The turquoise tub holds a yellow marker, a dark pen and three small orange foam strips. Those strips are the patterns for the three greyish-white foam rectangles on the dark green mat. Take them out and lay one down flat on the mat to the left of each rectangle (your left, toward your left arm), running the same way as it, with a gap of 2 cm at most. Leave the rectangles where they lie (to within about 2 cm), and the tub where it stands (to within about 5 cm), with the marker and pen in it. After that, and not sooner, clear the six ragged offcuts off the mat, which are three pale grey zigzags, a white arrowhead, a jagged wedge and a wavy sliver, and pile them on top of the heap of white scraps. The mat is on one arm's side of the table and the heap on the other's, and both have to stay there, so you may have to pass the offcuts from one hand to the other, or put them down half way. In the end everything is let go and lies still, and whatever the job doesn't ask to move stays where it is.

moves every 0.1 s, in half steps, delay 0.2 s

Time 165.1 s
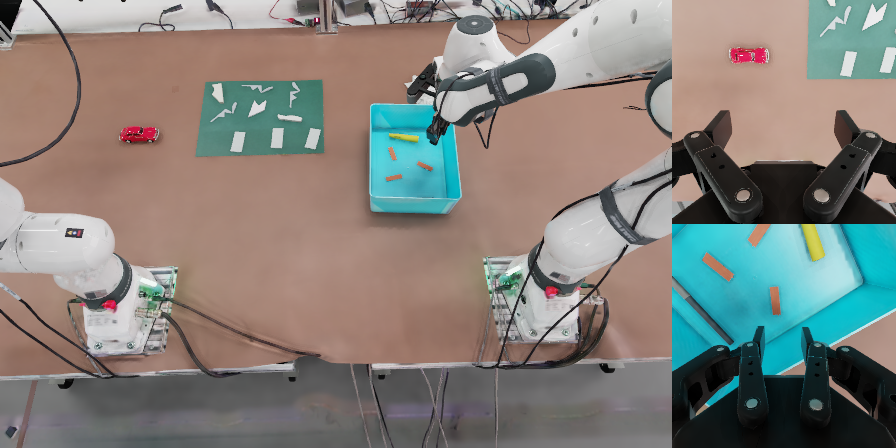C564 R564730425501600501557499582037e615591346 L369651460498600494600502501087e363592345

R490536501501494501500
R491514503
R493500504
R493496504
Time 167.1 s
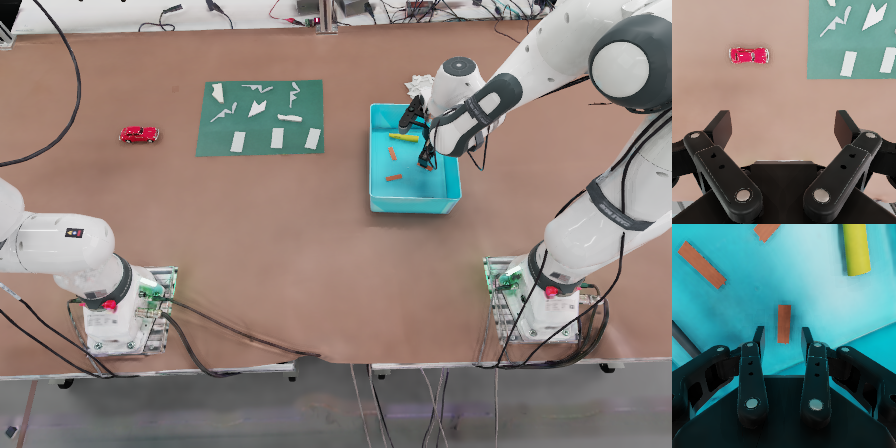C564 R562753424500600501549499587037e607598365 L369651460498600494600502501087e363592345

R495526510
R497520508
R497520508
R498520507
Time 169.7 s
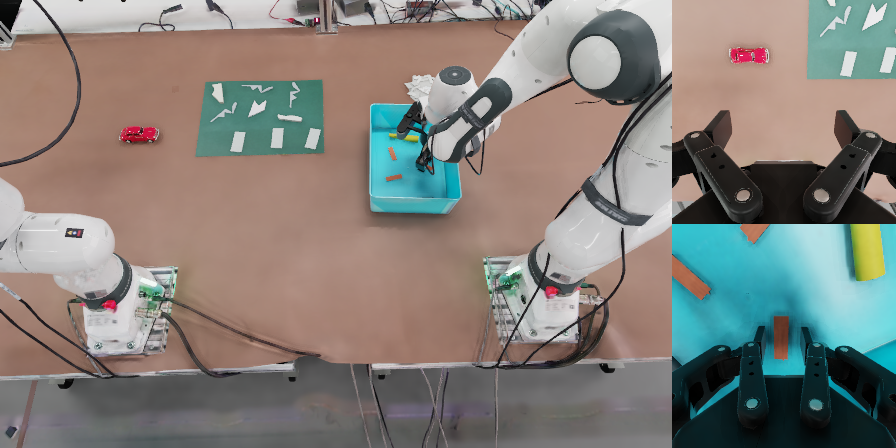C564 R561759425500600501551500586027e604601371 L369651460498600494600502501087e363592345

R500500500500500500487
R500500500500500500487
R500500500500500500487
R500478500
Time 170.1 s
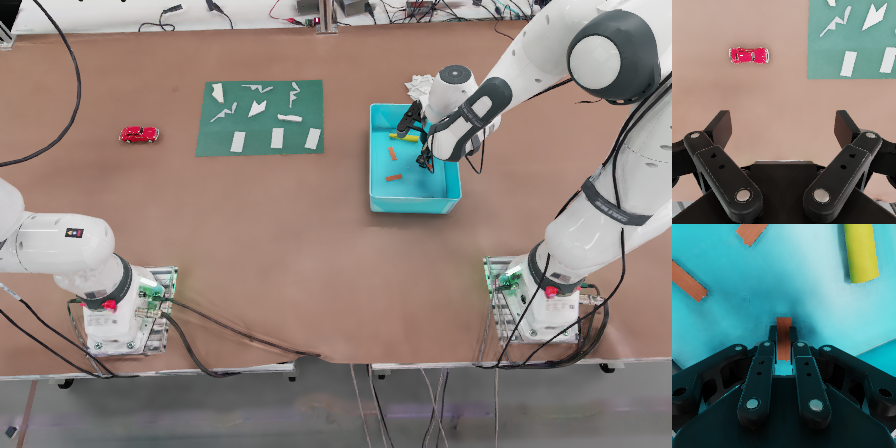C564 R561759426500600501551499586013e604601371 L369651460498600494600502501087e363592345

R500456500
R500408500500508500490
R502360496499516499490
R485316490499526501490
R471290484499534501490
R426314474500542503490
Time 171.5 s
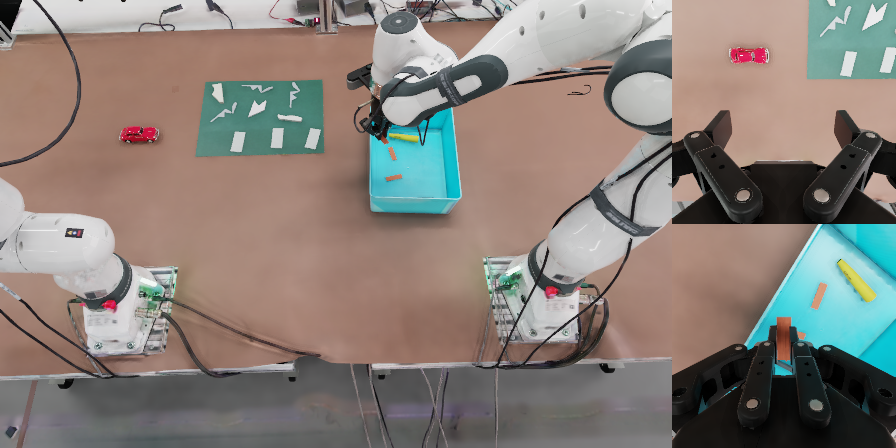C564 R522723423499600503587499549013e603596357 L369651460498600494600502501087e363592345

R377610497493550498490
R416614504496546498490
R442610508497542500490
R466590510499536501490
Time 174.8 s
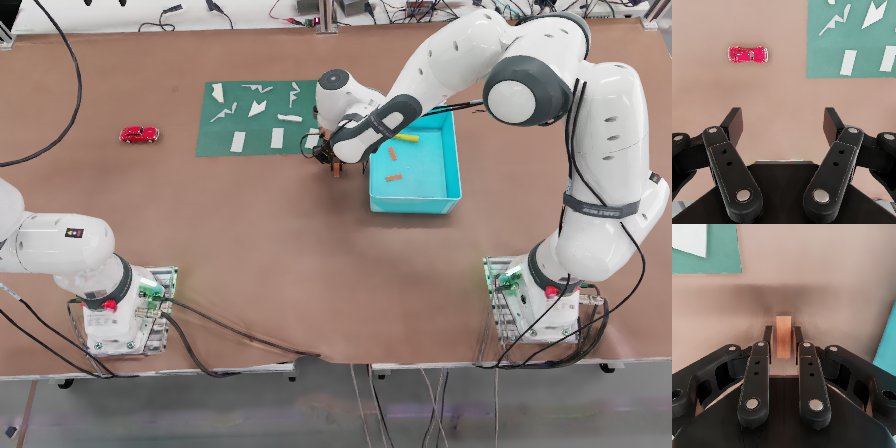C564 R495759422500600500600500502025e576620377 L371653460498600494600502500063e364592345

R500452500 L645598447504498499487
R514404498 L646600440
R526364495 L644598437504496496500
R564342489 L639598438504496496500
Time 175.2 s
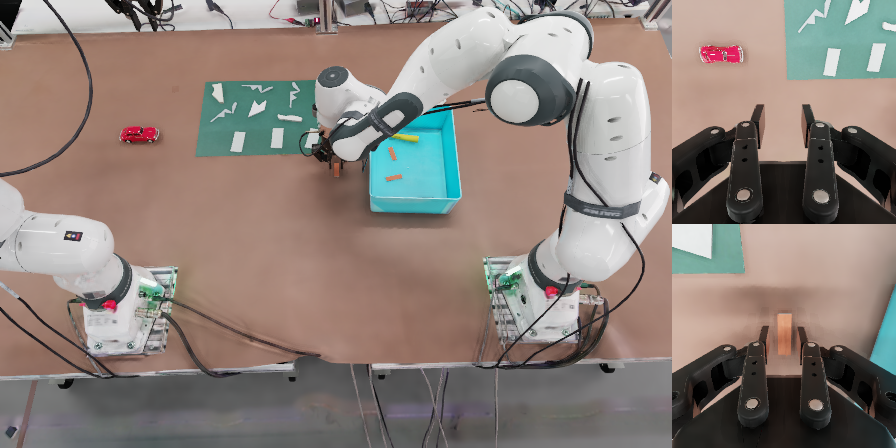C564 R495755422500600500600500503028e578618375 L390666457497600494600503499034e366591344

R601336482 L639596441504496496500
R647362472 L639596444504496496500
R678388467 L642598447504496496500
R699424461 L644602452503496497500
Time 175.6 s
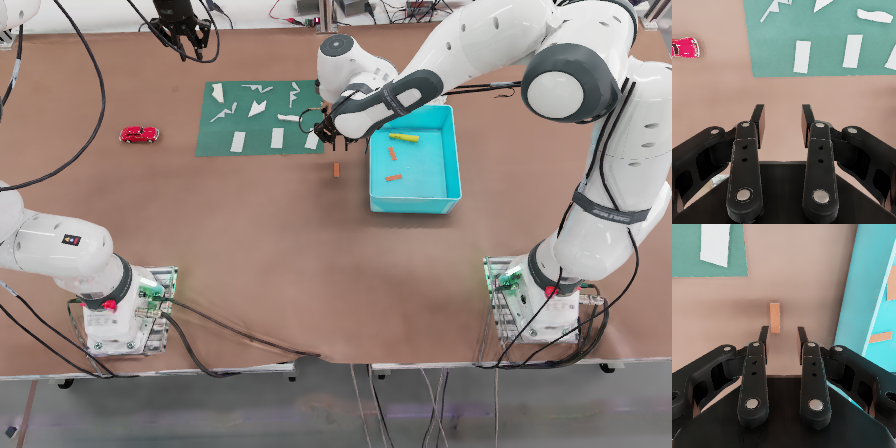C564 R500733424501600502600499502028e587607368 L412682449497600495600503499034e369591342

R708450459 L647606455503494497500
R701470457 L646608459
R688480461 L644608464
R658486467498500507500 L641608466
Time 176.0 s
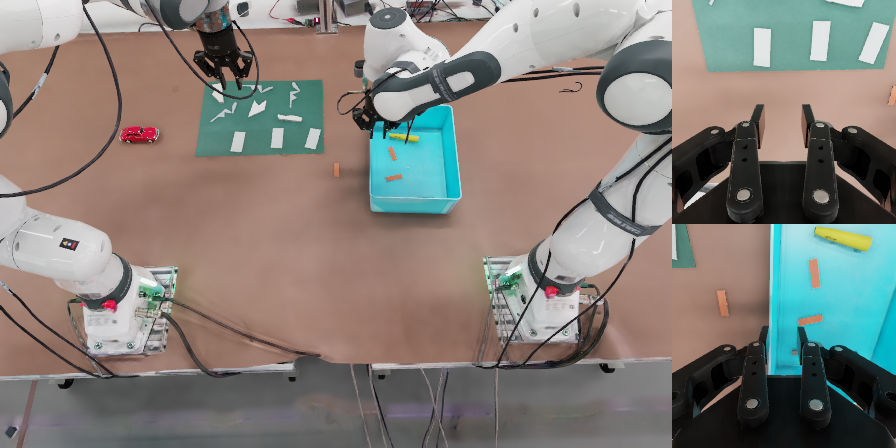C564 R527720422503600500600497502028e604595354 L434697440499600497600501501034e374593345

R631488473500500508500 L643606468504498499500
R593492479500500508500 L647604472
R564494484501498510500 L648604474
R532496487501498510500 L649604475
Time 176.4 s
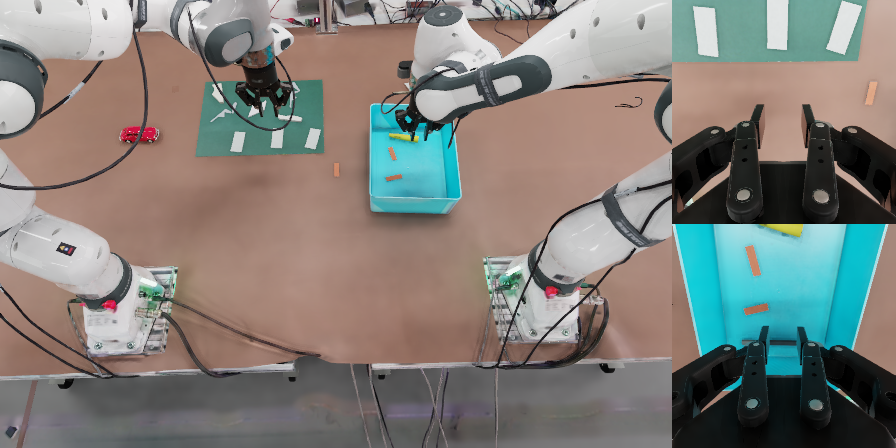C564 R551718418504600499600496502028e616591341 L455714433500600497600501501034e381597354

R512498492501498510500 L651608477503498500500
R499500496501498510500 L644604481
R496500498501498510500 L634602484
R494500500501500510500 L611590492504498499500
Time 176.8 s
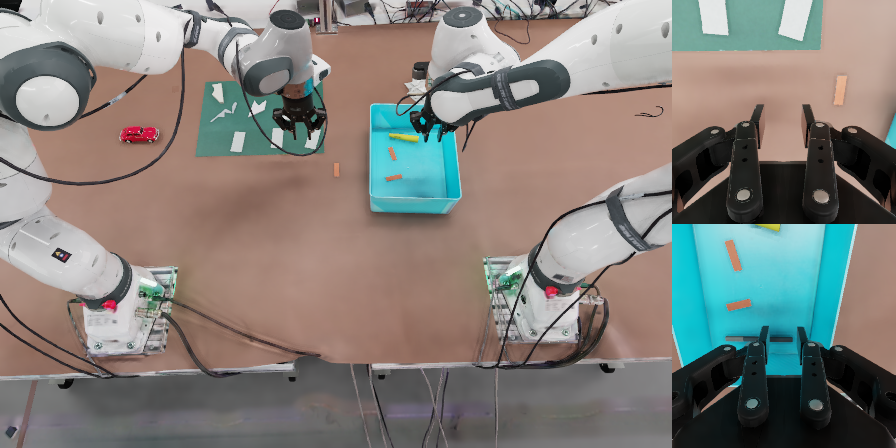C564 R558717416504600499600496502028e619590336 L476729426500600498600500501034e391605364

R497500500501500507500 L591580500506496500500
L561560509506496500500
L539544513
L522522518
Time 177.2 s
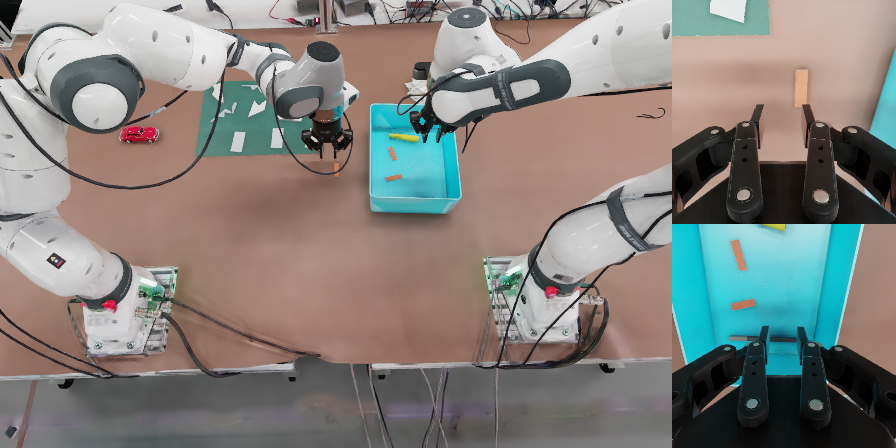C564 R557717416501600499600499502028e620590336 L491743421500600497600500502034e401616370

L512508519
L508498517
L507496513
L507496510
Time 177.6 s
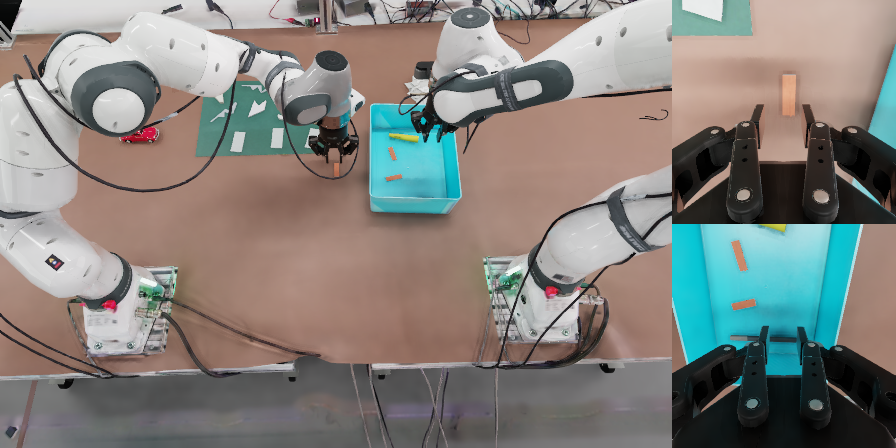C564 R557717416500600500600500502028e620590335 L494748422500600497600500502034e405620372

L505498509
L504498507
L504500504
hold
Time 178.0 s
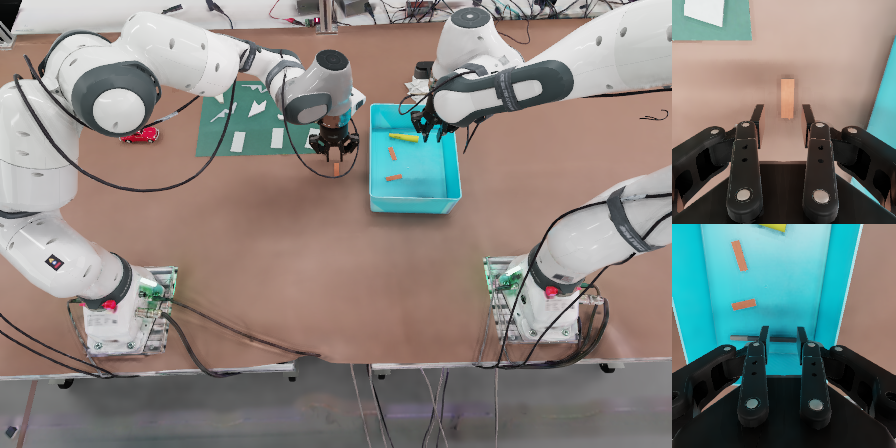C564 R557717416500600500600500502028e620590335 L495748423500600499600500503034e405620372

hold
hold
hold
hold
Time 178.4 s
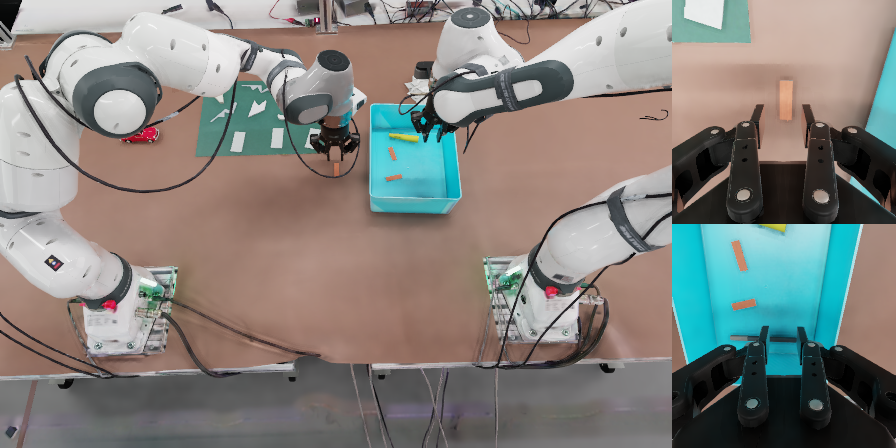C564 R557717416500600500600500502028e620590335 L495748423500600500600500503034e405621372

L503520503
L503540506
L503556506500498500500
L504564504
L504554502500496500500
L506540500
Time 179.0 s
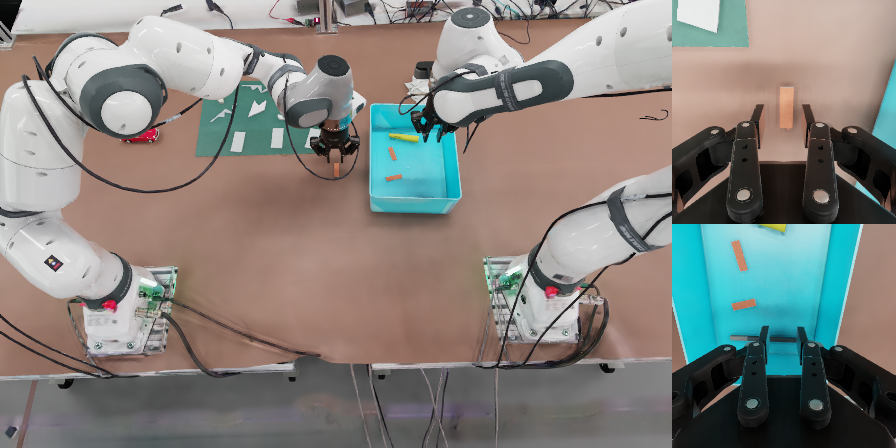C564 R557717416500600500600500502028e620590335 L495753424500600500600500503034e407623373

L504524502
L504512502
L501504501
L501504501
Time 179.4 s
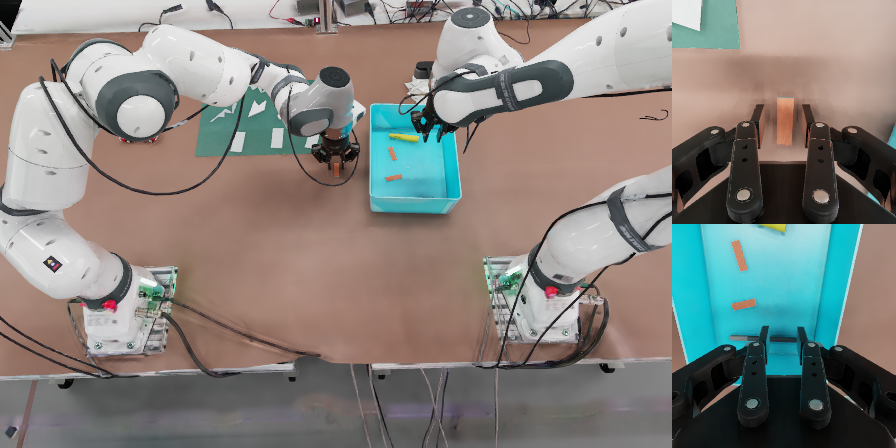C564 R557717416500600500600500502028e620590335 L495760424500600500600500505034e409627375

hold
L500504500
L500504500
L500504500
L500504500
L500504500
L500504500
L500504500
L500504500
L499504499
L499504499
L499504499
L499504499
L499504499
L499504499
L499500499500500500466
L499496499500500500466
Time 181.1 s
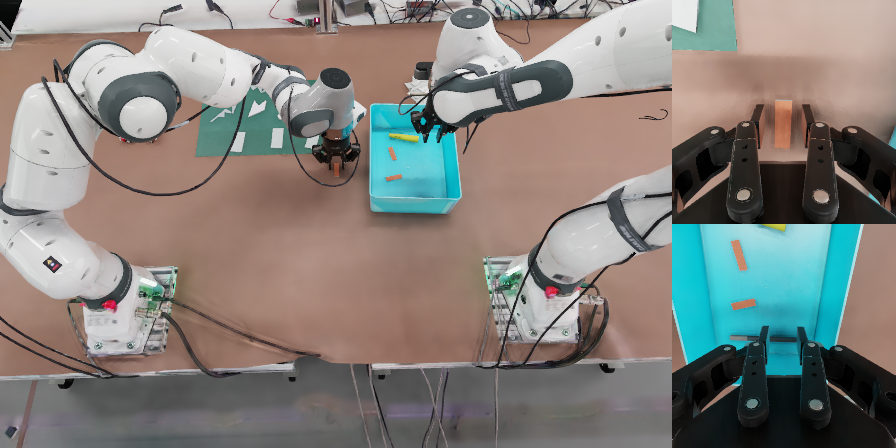C564 R557717416500600500600500502028e620590335 L496760424500600500600500505034e409628375

L499496499500500500467
L497498497497500500483
L497498497497500500488
L497498497497500500488
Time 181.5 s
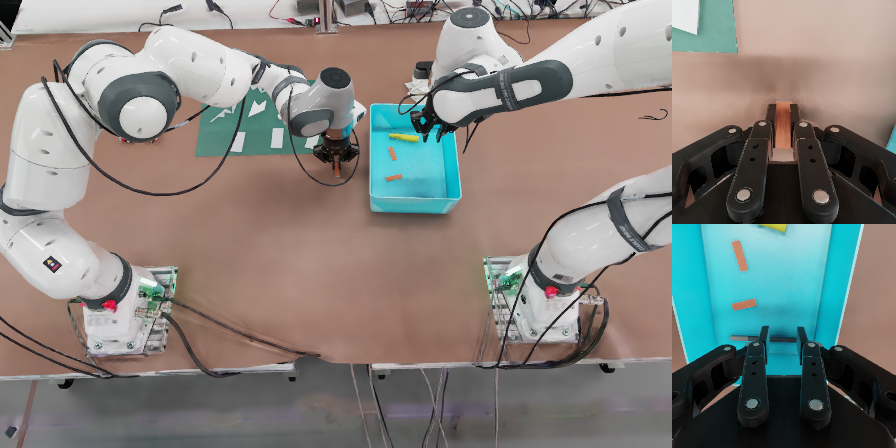C564 R557717416500600500600500502028e620590335 L496760424500600501600500505013e409628375

L497498497497500500488
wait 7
L499498496
L499498496
L499498496
L499498496
L499498496
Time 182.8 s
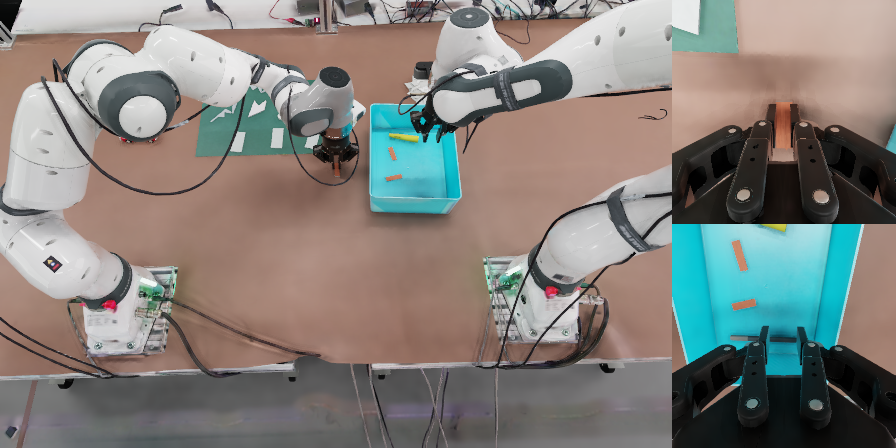C564 R557717416500600500600500502028e620590335 L496760424500600500600500506013e409628375

L497476497
L493454498
L459422511
L424392524503502500490
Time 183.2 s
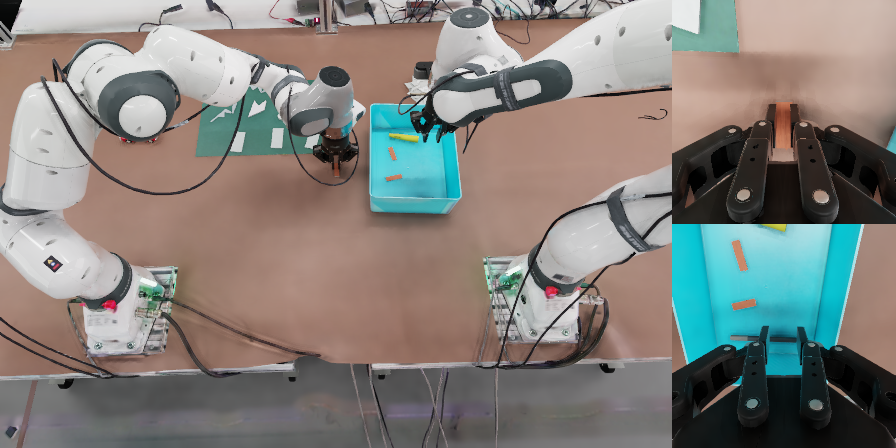C564 R557717416500600500600500502028e620590335 L495760424500600499600500505013e408627376

L376388540504504499490
L333396544506506500490
L308422543506506500490
L299444540506506500490
